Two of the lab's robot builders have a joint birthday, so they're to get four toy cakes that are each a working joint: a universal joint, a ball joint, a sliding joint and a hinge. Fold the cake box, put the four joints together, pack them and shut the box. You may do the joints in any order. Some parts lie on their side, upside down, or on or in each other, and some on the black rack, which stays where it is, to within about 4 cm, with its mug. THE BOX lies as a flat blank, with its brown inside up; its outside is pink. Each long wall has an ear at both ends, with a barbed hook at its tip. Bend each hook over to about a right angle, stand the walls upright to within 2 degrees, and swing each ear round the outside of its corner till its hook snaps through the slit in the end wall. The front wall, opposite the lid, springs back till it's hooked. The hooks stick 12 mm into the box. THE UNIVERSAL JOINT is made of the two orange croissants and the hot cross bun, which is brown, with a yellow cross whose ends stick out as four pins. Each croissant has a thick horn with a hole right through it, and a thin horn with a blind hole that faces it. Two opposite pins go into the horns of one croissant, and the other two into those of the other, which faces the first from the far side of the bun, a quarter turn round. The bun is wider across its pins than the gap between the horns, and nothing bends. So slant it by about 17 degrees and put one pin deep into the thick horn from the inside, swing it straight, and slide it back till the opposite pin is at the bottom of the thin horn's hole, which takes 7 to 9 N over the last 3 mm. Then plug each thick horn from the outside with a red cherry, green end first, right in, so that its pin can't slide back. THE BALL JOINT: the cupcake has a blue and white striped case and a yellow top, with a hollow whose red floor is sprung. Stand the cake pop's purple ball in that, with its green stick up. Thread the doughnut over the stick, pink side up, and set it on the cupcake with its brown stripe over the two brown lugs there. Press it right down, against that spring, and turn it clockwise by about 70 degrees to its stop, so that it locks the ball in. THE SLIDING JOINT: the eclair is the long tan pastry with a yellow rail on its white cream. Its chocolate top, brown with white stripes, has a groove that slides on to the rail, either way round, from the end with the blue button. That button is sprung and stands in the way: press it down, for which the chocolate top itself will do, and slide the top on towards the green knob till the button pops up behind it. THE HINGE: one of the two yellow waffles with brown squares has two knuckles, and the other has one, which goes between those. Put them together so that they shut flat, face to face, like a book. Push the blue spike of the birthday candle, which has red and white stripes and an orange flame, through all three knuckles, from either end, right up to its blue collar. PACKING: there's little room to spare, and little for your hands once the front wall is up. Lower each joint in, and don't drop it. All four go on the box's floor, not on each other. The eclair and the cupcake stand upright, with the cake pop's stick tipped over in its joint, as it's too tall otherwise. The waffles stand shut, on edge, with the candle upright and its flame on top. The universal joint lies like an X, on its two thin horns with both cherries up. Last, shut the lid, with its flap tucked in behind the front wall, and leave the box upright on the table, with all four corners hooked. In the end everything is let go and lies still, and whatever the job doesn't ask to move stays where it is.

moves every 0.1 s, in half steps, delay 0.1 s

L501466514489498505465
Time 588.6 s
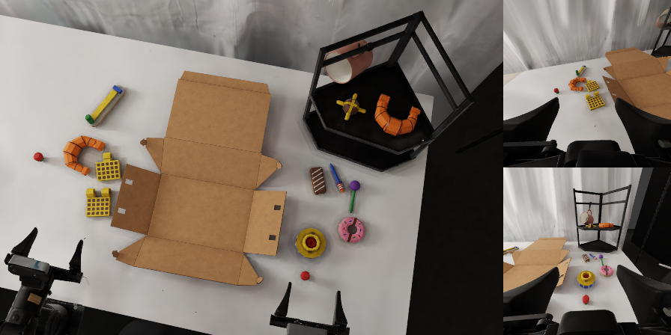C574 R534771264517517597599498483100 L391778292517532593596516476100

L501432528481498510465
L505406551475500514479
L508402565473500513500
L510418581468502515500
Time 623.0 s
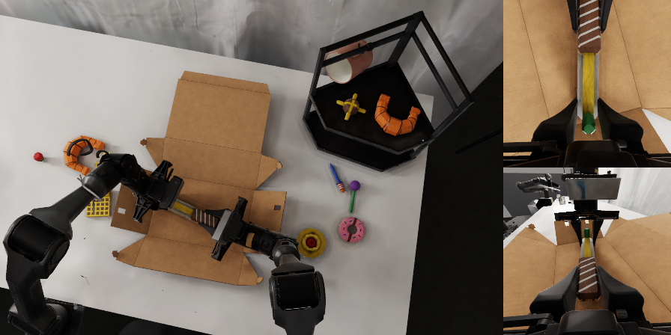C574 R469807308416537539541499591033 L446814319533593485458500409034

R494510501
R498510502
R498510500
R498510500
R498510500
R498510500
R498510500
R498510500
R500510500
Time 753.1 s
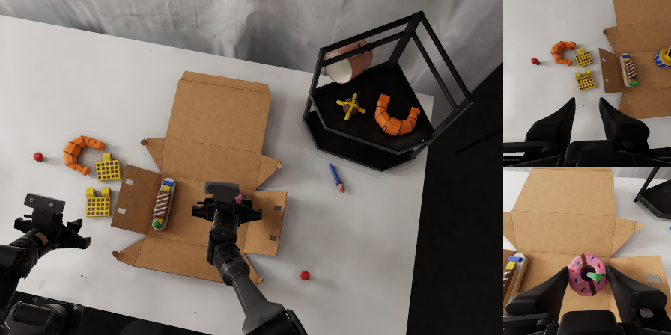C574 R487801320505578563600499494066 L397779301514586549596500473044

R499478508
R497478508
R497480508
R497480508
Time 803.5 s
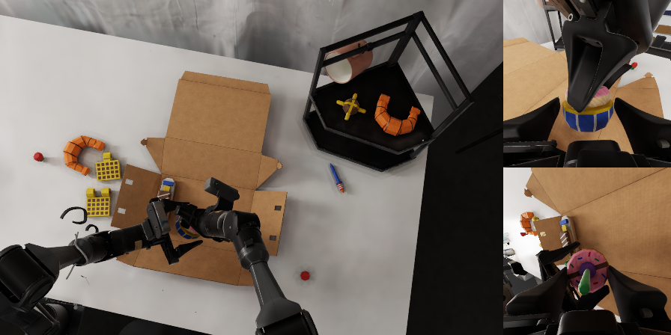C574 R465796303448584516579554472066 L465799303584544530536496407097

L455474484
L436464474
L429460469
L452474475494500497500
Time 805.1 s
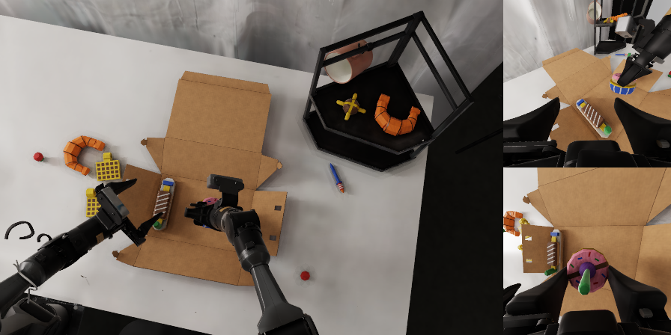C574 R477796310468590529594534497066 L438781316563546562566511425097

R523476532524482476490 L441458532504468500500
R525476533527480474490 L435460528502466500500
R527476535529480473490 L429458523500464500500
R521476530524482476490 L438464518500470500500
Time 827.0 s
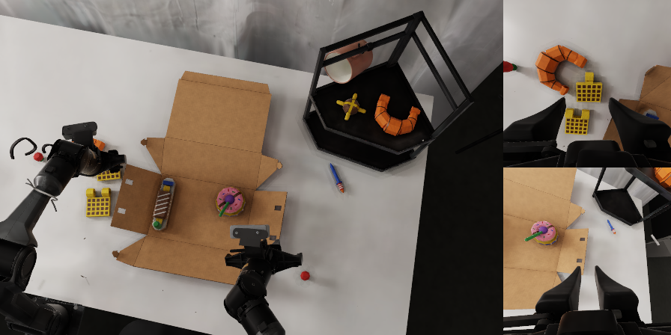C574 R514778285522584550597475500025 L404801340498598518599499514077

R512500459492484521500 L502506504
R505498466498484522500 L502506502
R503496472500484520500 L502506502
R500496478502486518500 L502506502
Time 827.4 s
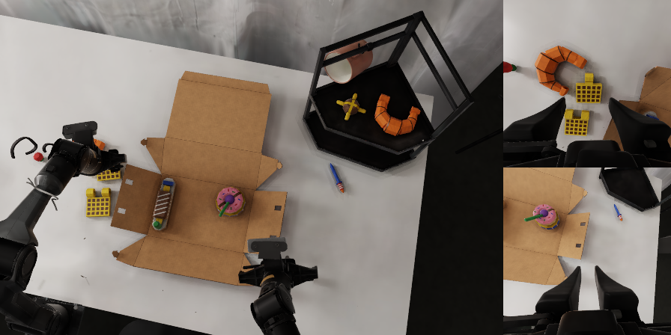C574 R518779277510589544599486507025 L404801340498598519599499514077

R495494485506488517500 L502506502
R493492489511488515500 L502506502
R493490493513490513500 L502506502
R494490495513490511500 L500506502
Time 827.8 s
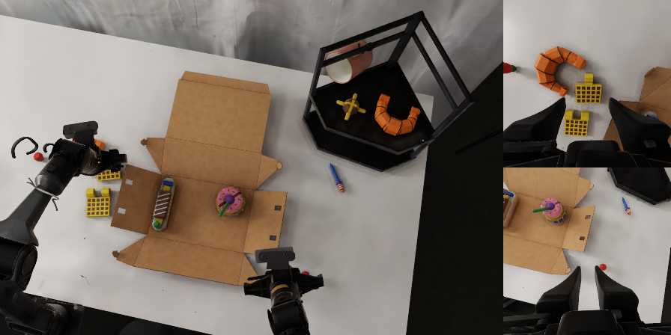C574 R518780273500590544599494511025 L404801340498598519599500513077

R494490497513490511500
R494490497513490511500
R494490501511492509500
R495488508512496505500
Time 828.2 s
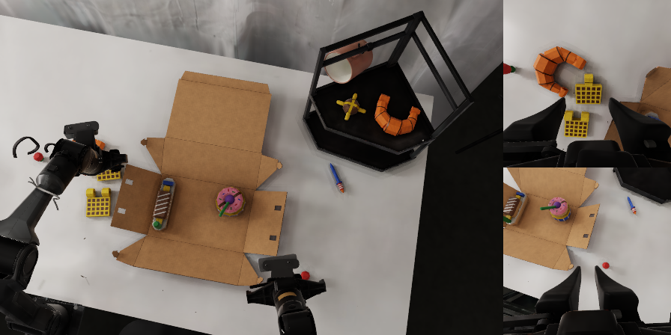C574 R517780270493589545599500515025 L404802340498598519599500513077

R497488512510498503500
R501488514510500501500
R501488514510498501500
R499488514510498501500
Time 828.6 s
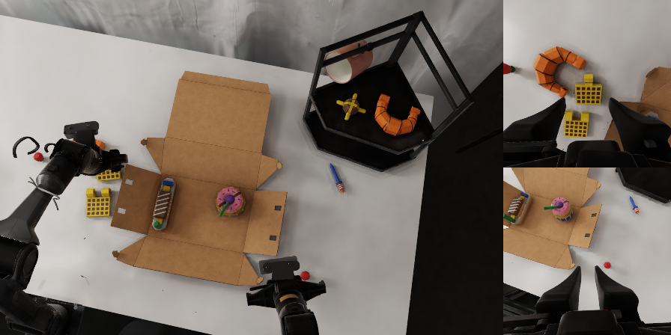C574 R517780270493589546599500516025 L404802340498598519599500513077

R499488514510498501500
R499488514510500501500
R499488514510500501500
R499488514510500501500
R499488514510500501500
R499488514510498501500
R499488514510500501500
R499488514510500501500
R499488514510500501500 L502518504
R499488514510500501500 L503534506
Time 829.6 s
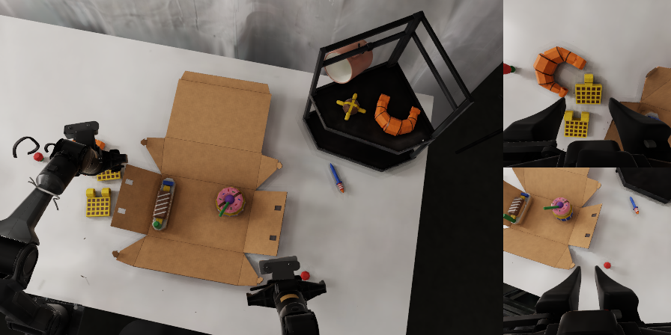C574 R517780270492589546599500516025 L404802340498598519599500513077

R499490514510500501500 L503542506
R499488514510500501500 L504538502
R499488514510500501500 L502534498
R499488514510500501500 L500528498
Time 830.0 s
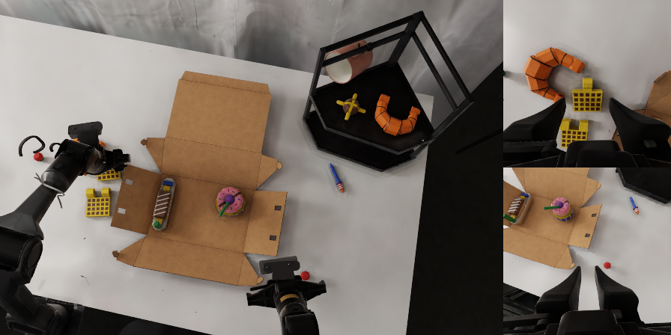C574 R517780270492589546599500516025 L405808342498598520599500513077

R499488514510500501500 L500526496
R499488514510500501500 L498520496
R499490512508500501500 L499518494
R499494506 L498520496
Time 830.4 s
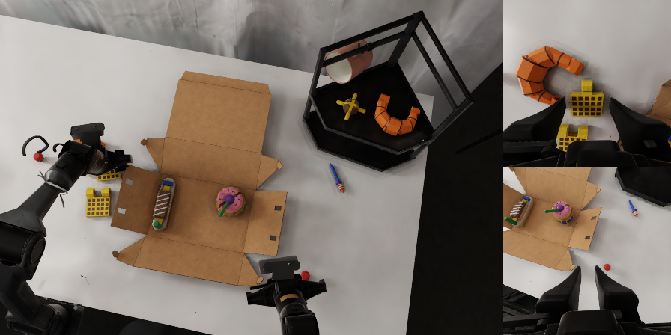C574 R517779271492587549599500516025 L405810343498598520599500513077

R500498504 L498522496
L498522496
L499516494
L499512492
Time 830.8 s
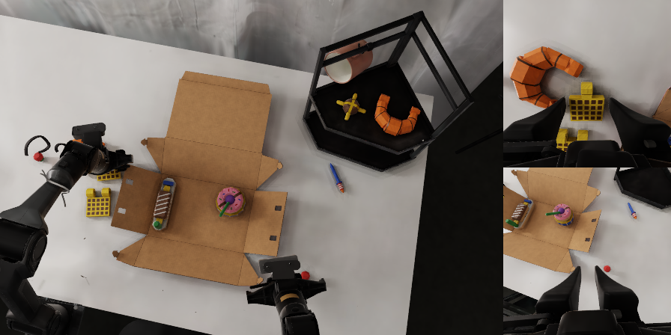C574 R517778272492587549599500516025 L405812344498598521599500512077

L499510490
L499510490
L499508490
L499510488
L499510490
L499510490
L499508490
L499508490
L499508488
L499508488
L499508490
L499508490
L499508490
L499508490
L499508490
L499508490
L499506492
L501504494
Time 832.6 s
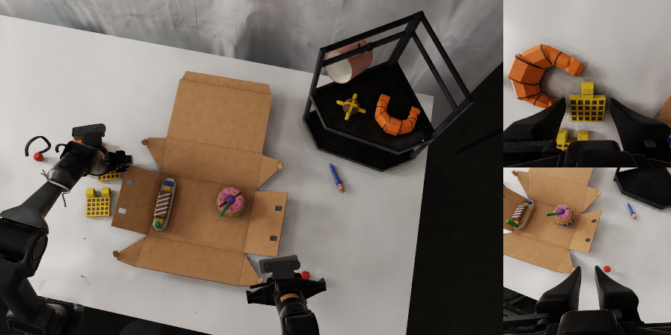C574 R517778272492586550599500516025 L405813343498598520599500513077

L500502496
L500502496
L500502496
L500502496
L500502496
hold
L502500500500502500460
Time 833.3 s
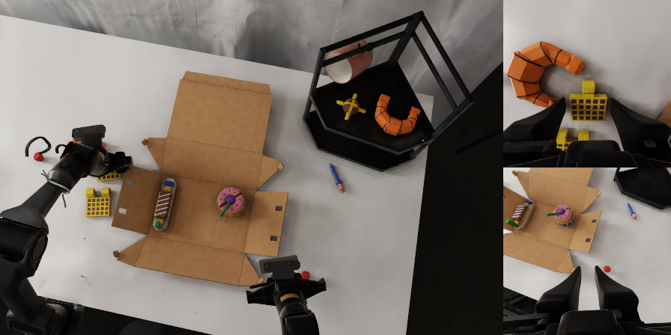C574 R517778272492586550599500516025 L405814342497598519599500513077

L502500500502502500460
L502498502502502500460
L500498502502500500460
L502498502502502500460
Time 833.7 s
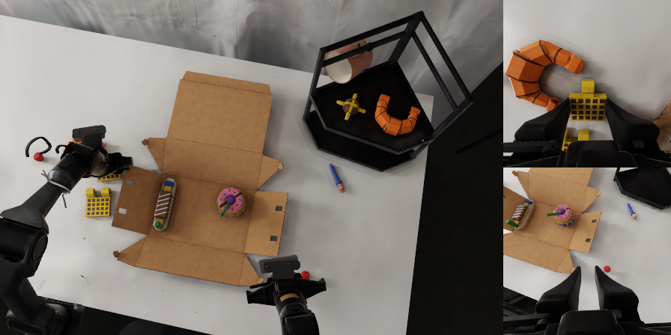C574 R517778272492586550599500516025 L405814342497598519599500513060

L502498502502502498460
hold
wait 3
L500474502
L500448500
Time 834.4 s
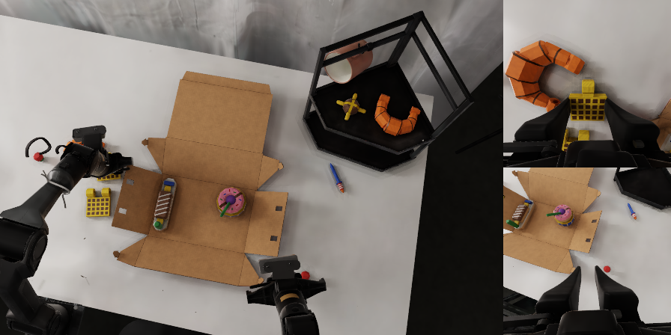C574 R517778272492586550599500516025 L405814342498598519599500512060

L494436477494500499490
L490430459490502501490
L486442436486504501490
L483456422482506500490
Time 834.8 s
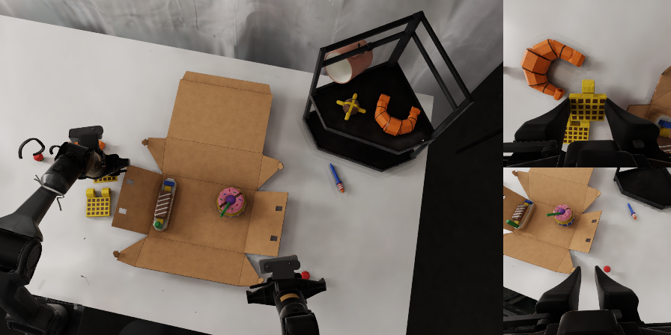C574 R517778272492586550599500516025 L404805337498599515600501510060

L481470424482504498490
L483474424482504498490
L485476430484504498490
L488478437486504499490
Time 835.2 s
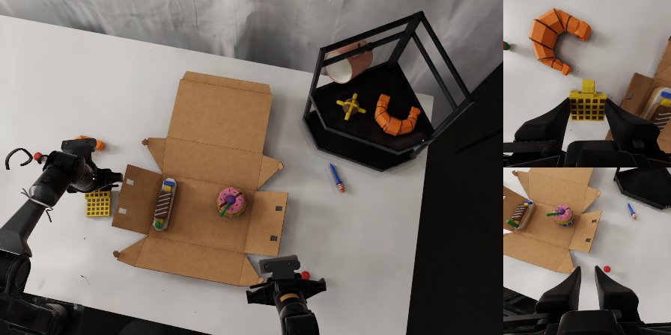C574 R517778272492586550599500516025 L402802325499600506600500507060

L489480447488504499490
L492484463490502499490
L494496479
L497506492
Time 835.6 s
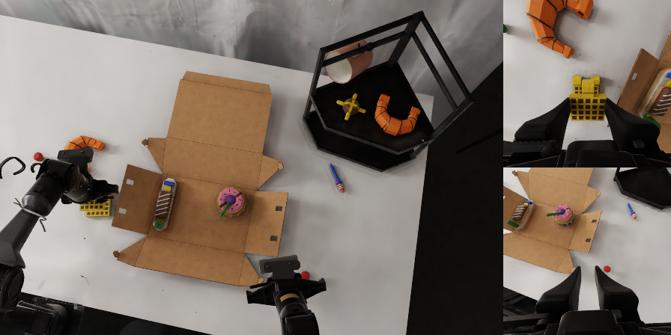C574 R517778272492586550599500516025 L401801318500600501600500504060

L496510496
L498512498
L498514502
L498516502
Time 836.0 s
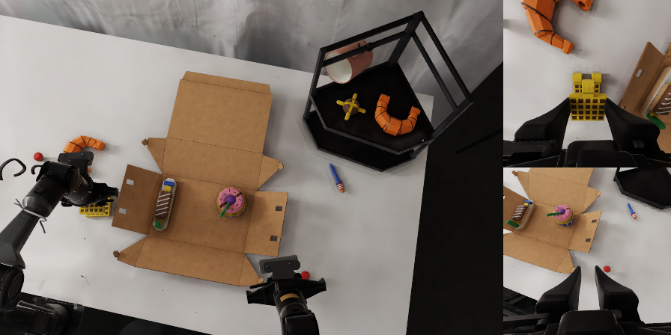C574 R517778272492586550599500516025 L401803317500600500600500504060

L500518502
L500512502
L500506502
hold
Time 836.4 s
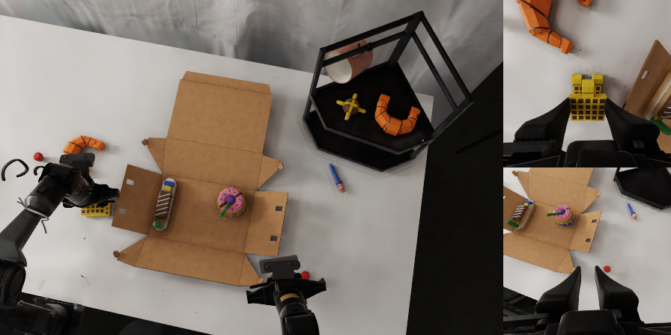C574 R517778272492586550599500516025 L401805317500600500600500504059

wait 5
L500504504
L500510504
L500510504498500500490
L499506506
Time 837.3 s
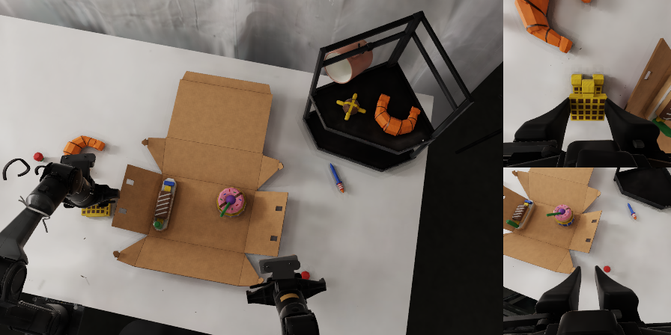C574 R517778272492586550599500516025 L401807317500600499600501505059

L499502506
L499500506
L501498506
L501498506
L501498506
L501498506
L501498506
L499498506
L500498504
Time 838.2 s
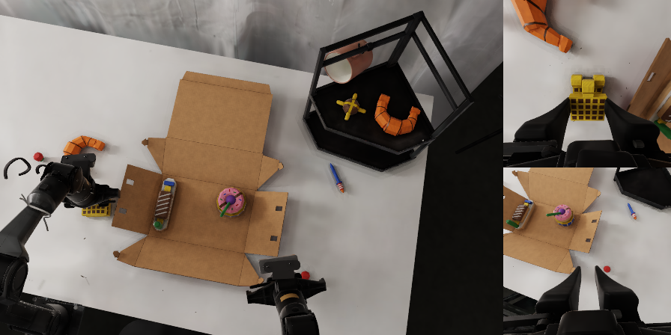C574 R517778272492586550599500516025 L400807317500600498600500505059

hold
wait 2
L500506502
L500512502
L500516500
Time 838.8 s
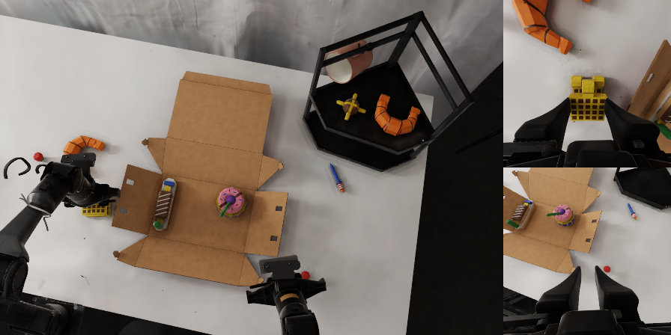C574 R517778272492586550599500516025 L401808318500600499600500505059

L500520498
L499522494
L499524492
L499520490
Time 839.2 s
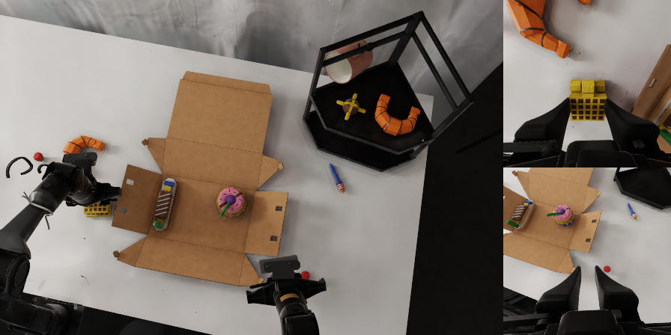C574 R517778272492586550599500516025 L401810319500600500600500505059

L499518490
L499520490
L499518492
L499516492
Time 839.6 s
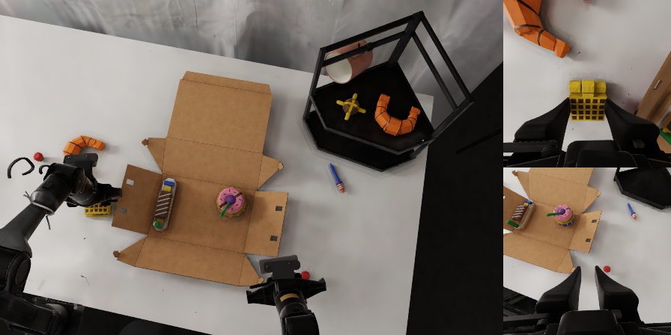C574 R517778272492586550599500516025 L401811319500600500600500505059

L499516492
L499516492
L499516492
L499516492
L499516492
L499514494
L499512494
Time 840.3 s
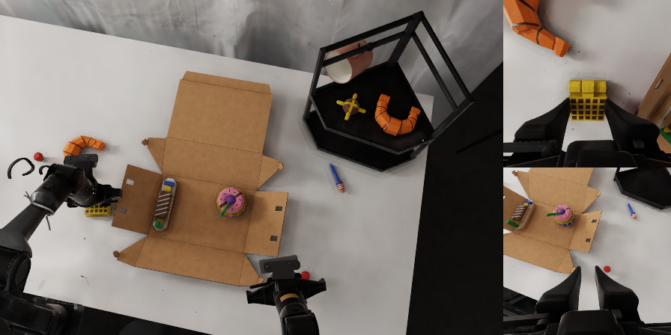C574 R517778272492586550599500516025 L401812318500600500600500505059

L499512494
L499512494
L498512496
L496512496
L496512496
L498512496
L498512496
L498512496
L498512496
L498512496
L498506496
L498500496
L497502494
L497502492
L497502492
L497502492
L497506494
L499510494
L498510496
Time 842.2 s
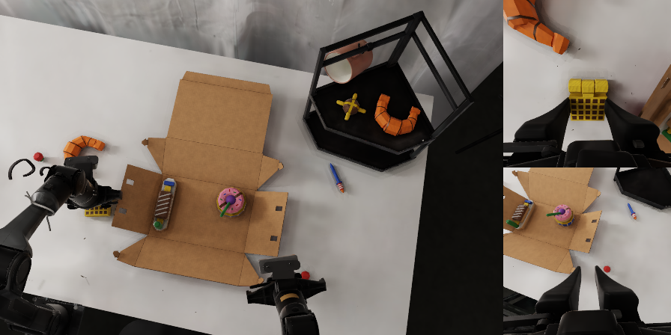C574 R517778272492586550599500516025 L400813318500600499600500505059

L498508496
L498508496
L498508496
L498508496
L498508496
L498508498
L498508498
L498508496
L498508496
L498508496
L498508498
L498508498
L498508496
L498508496500500500518
L498508496500500500518
L498508496500500502515
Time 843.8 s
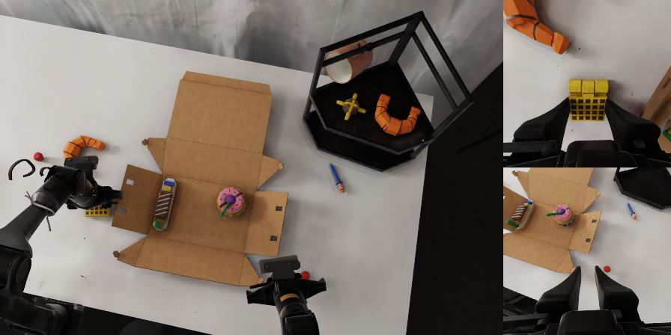C574 R517778272492586550599500516025 L400814317500600499600500505075

hold
hold
hold
hold
L498470498
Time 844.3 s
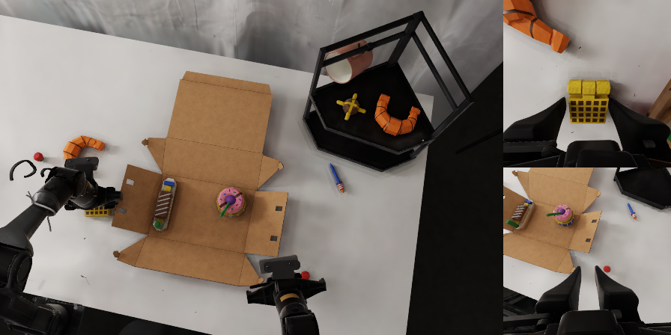C574 R517778272492586550599500516025 L400814317500600499600500505076

L498442498
L496432500498494496500
L494434503499484494500
L489454505495472487500
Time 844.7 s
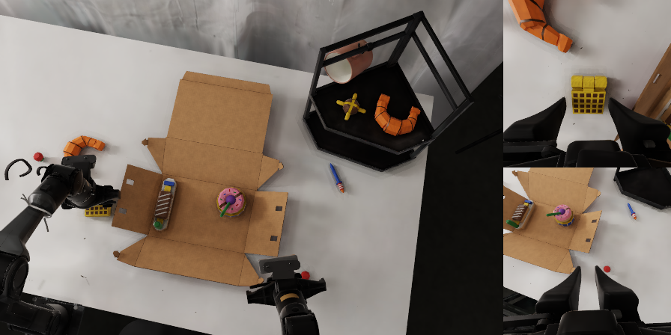C574 R517778272492586550599500516025 L400807317500600498600500507076

L488468503494462483500
L490476503494458481500
L490480503494456481500
L491480505494456481524
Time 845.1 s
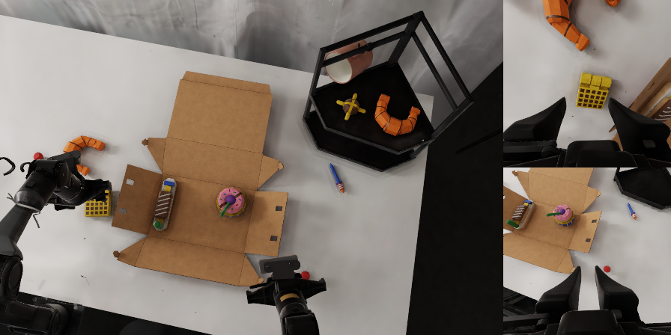C574 R517778272492586550599500516025 L397805317509599495596493529076

L491480505492456479524
L492482503492458479513
L492486503490458479500
L492488503490458479500
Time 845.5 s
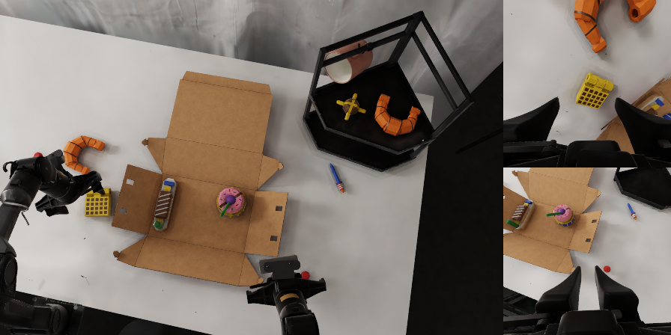C574 R517778272492586550599500516025 L395803317520598494585486551100

L492490503488458479500
L494492501488458477500
L494492501486458477500
L494492501486458477500
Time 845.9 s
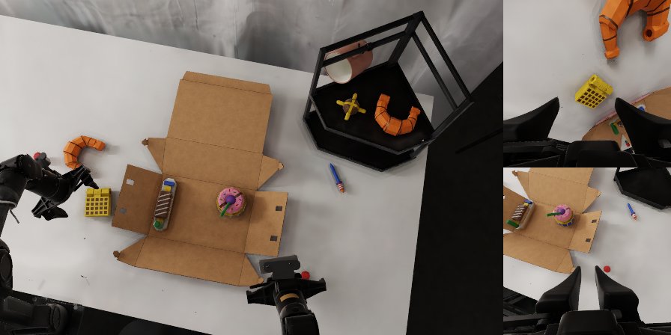C574 R517778272492586550599500516025 L393803318531595495568481570100

L494494497484460476500
L496494498484460474500
L496496498484460474500
L496496496484460474500
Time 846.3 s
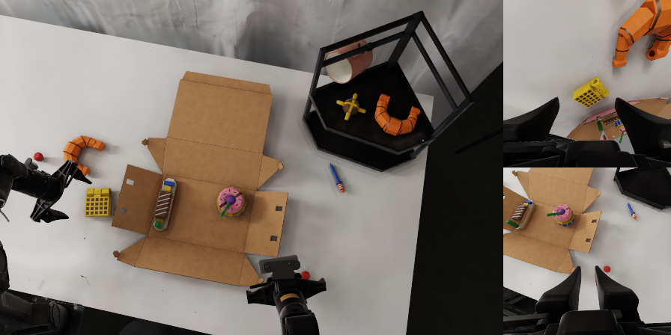C574 R517778272492586550599500516025 L391802318543590497548480585100

L496496496484460474500
L496496496483462472500
L496496498483462472500
L498496498483462472500
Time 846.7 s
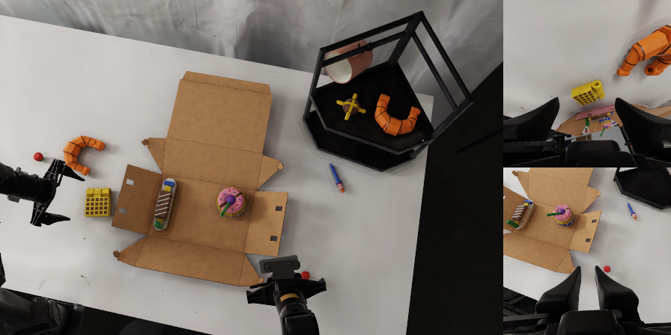C574 R517778272492586550599500516025 L389803318554584500526483595100

L498496498483462472500
L496496500483462470500
L496494500483462470500
L506498499488472475500
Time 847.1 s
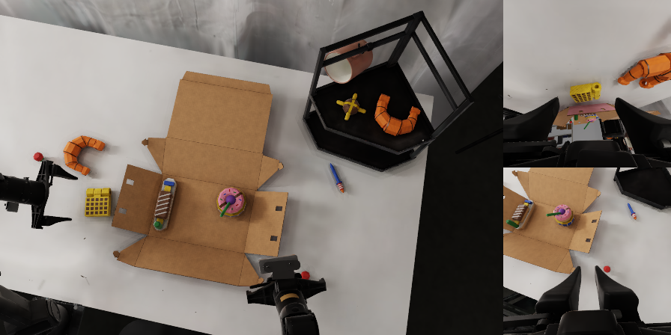C574 R517778272492586550599500516025 L387803319563577506503490599100

L514502499492484481500
L520504500493492485500
L520506500495496487500
L520506500495496487500
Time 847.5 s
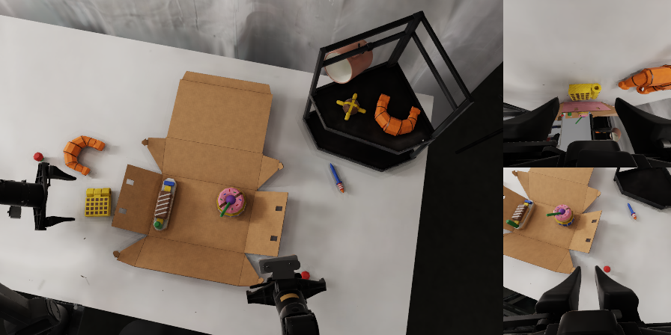C574 R517778272492586550599500516025 L388804319568573508495494600100

L520506500495496487500
L516502502497498492500
L512498501499500494500
L508496501
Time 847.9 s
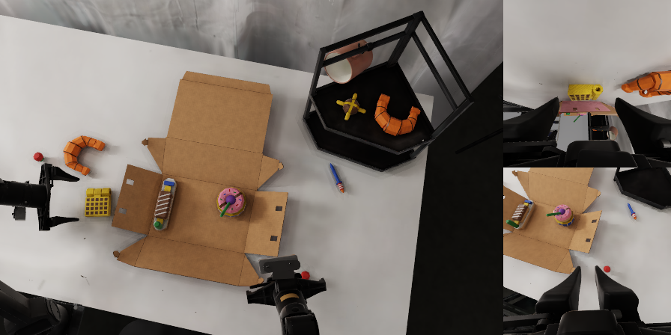C574 R517778272492586550599500516025 L390806319570571507493497600100

L506496501
L506496501
L506494501
L506494501
L506494501
L506494501
L506494503
L506496501
L506496501
L506496499
